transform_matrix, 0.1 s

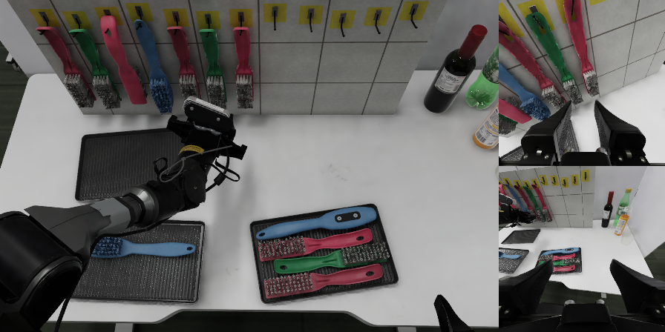R 102 -283 259, 86 16 -48, 13 -99 -10, 99. L 449 94 175, 90 -18 -39, -30 -92 -26, 38. Camera -6 -2 853, 46 4 -89, 3 -100 -3
right matrix: 0.486 0.129 0.864 0.102 -0.026 -0.986 0.162 -0.283 0.874 -0.101 -0.476 0.259; gripper: 0.099
left matrix: 0.313 -0.296 0.902 0.449 -0.349 -0.920 -0.181 0.094 0.883 -0.258 -0.391 0.175; gripper: 0.038

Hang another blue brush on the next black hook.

right matrix: 0.486 0.129 0.865 0.102 -0.025 -0.987 0.161 -0.284 0.874 -0.100 -0.476 0.259
left matrix: 0.349 -0.467 0.813 0.418 -0.507 -0.823 -0.256 0.112 0.789 -0.323 -0.523 0.157
